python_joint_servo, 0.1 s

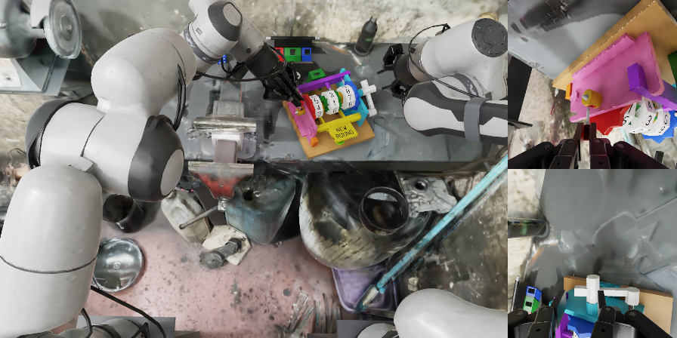R joints -61 34 54 -122 -42 163 89, 665 -345 150, 43 14 -89, -84 -31 -45, 38. L joints -18 56 0 -66 -52 101 -59, 611 -114 125, -39 -69 -61, 87 -49 -1, 10. Camera 72 -2 922, 39 0 -92, 2 -100 1
right.servo_j([-1.073, 0.601, 0.945, -2.134, -0.740, 2.843, 1.557])
right.gripper.move(0.038)
left.servo_j([-0.319, 0.979, -0.007, -1.153, -0.915, 1.761, -1.032])
left.gripper.move(0.010)

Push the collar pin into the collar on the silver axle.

left.servo_j([-0.318, 0.999, -0.010, -1.127, -0.917, 1.758, -1.032])
left.gripper.move(0.000)
